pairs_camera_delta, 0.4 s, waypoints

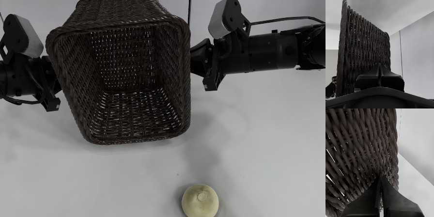R 26 -81 644, -91 5 41, 27 -69 68, 0. L -148 -60 653, 78 -11 62, -51 -68 53, 0. Camera 613, 0 -65 -76

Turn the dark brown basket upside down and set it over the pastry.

R: position x=+2 y=+23 z=-31 rotation rx=+15.8 ry=-1.0 rz=-8.2 | L: position x=+36 y=+5 z=-38 rotation rx=+16.1 ry=+2.5 rz=+14.4
